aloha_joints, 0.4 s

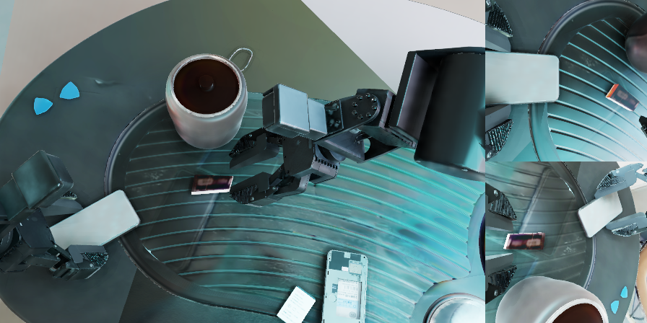R joints -102 -49 122 -111 -63 16 26, 403 -30 36, 0 67 -74, 100 1 0, 29. L joints -16 68 -23 -139 58 69 -12, 333 184 4, 25 -43 -87, -85 -52 1, 64. Camera 151 0 708, 38 -5 -92, -2 -100 5
[-0.278, 1.194, -0.407, -2.434, 1.011, 1.200, -0.210, 0.78, -1.782, -0.855, 2.123, -1.938, -1.098, 0.283, 0.449, 0.35]

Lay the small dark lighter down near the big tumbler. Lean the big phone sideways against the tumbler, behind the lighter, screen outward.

[-0.283, 1.195, -0.394, -2.441, 1.023, 1.205, -0.207, 0.28, -1.817, -0.883, 2.121, -1.963, -1.106, 0.300, 0.475, 0.37]
